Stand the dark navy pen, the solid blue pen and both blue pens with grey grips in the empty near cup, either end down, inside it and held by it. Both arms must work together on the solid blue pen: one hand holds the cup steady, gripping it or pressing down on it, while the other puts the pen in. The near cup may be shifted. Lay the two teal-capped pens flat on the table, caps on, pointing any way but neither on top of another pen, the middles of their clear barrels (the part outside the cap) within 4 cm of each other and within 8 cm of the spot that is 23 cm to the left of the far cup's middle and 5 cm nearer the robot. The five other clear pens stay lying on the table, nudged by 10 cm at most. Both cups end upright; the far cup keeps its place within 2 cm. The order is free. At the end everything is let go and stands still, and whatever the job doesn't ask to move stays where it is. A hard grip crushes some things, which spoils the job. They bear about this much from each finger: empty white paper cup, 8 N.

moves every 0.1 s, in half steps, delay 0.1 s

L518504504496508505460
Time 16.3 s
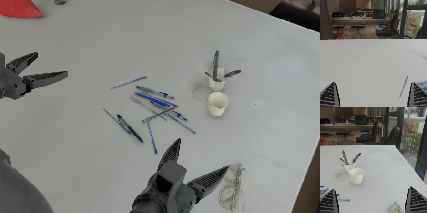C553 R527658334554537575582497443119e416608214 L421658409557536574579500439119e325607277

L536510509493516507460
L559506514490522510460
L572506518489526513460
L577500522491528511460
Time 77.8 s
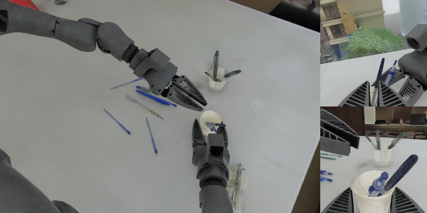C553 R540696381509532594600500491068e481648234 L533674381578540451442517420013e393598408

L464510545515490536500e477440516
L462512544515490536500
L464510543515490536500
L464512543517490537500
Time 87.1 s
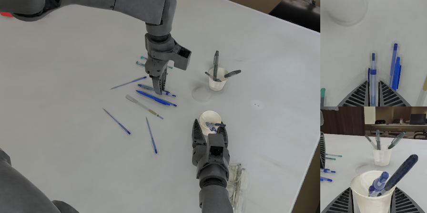C553 R540696381509532594600500491068e481648234 L502700416499600497463497407015e437574386

L500502503501502502495
L500500500503500500495
L501500502502500499495
L501500502500500500495
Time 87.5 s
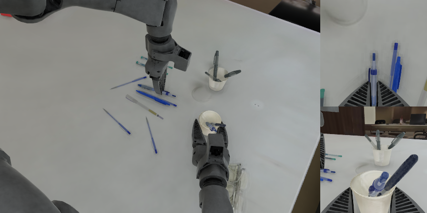C553 R540696381509532594600500491068e481648234 L502701417498600498462497407009e438575386

L501500502500500500495
L500500500500500500495
L500500500500500500495
L500488500500500500507
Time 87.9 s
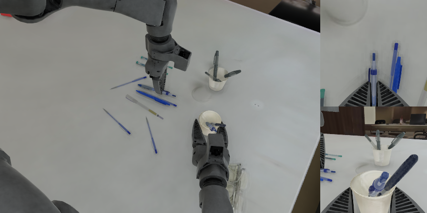C553 R540696381509532594600500491068e481648234 L502700417498600498462497407008e438574386

L500476500
L501450502
L503430500
L503450500
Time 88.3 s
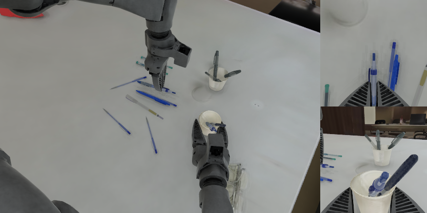C553 R540696381509532594600500491068e481648234 L501695417498600498462497408008e437571387

L500480500
L499496496
L500496497
L502496499
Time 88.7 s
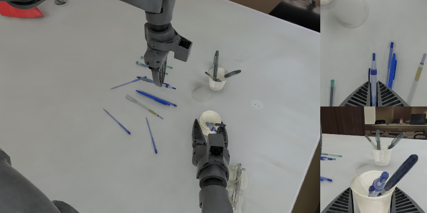C553 R540696381509532594600500491068e481648234 L502690417498600498462498408008e435567388

L502496499
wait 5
L511492492496494488500
L522482482493488476500
L516480488491484470500
L514484488490484468500
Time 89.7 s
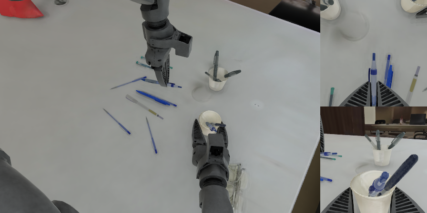C553 R540696381509532594600500491068e481648234 L507686413511599494467498406008e427566396

L512488486488482469500
L512488482488482469500
L512490482488482469500
L513492481488482469500e408546529
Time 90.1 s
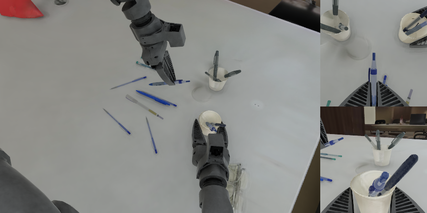C553 R540696381509532594600500491068e481648234 L512680409536593489478497403008e406573408

L517492478487484468500e413548520
L523484481487484465500
L522488479488482466500
L520492476487482468500
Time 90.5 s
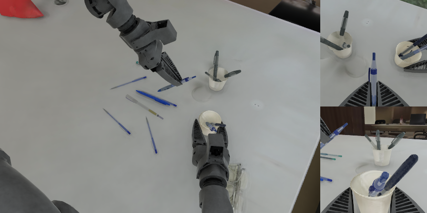C553 R540696381509532594600500491068e481648234 L518676405559580487488492401008e389583412

L520490473487482468500
L521490475487482468500
L522490472486482466500
L523490474487482465500
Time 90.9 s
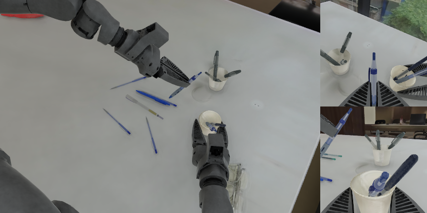C553 R540696381509532594600500491068e481648234 L523672401576565488496486401008e378592411

L521490475488482466500
L523488474486484466500
L523488474487484465500e479582463
L523488474487482465500e487588458
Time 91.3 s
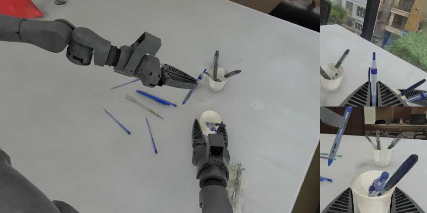C553 R540696381509532594600500491068e481648234 L529668396590543494504477403008e370605406

L522498465484482467500
L524496468484482467500
L522512469486484470500
L517532466490488475500
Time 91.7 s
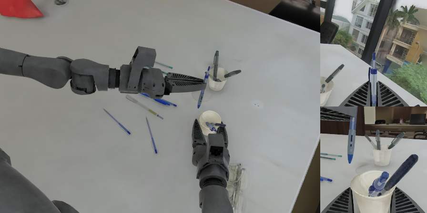C553 R540696381509532594600500491068e481648234 L535664391599516504509466406008e371622397

L510546469494494487500
L501548474
L498538484e506528474
L498532487e503524476
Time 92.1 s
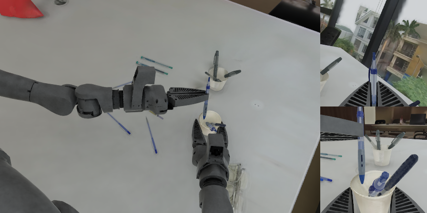C553 R540696381509532594600500491068e481648234 L537671387599508508510462408008e375632390

L498530487
L499524488
L499516491
L499514491
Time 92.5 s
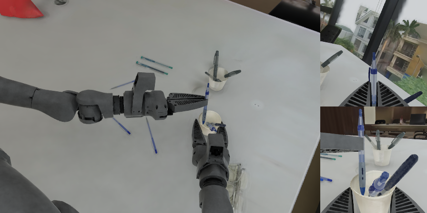C553 R540696381509532594600500491068e481648234 L537676386599508508510462408008e375635387

L497512490
L499512488
L499514488
L499514491
